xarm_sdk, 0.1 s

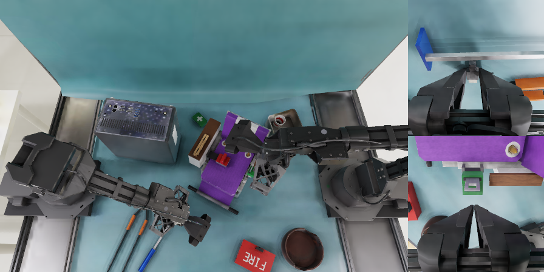R 4 -146 208, 1 1 -100, 89 -46 0, 0. L -65 148 13, 19 32 -93, -86 51 0, 15. Camera -189 14 860, 42 1 -91, 1 -100 0
right.set_servo_cartesian([4.0, -146.0, 207.8, 179.8, -0.5, 62.4])
right.set_gripper_position(0)
left.set_servo_cartesian([-65.2, 147.7, 12.7, 179.9, 21.9, -120.7])
left.set_gripper_position(171)

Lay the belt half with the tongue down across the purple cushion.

right.set_servo_cartesian([4.2, -146.4, 207.1, 179.6, -0.2, 62.4])
left.set_servo_cartesian([-64.6, 147.9, 27.4, 180.0, 21.9, -120.3])
left.set_gripper_position(0)
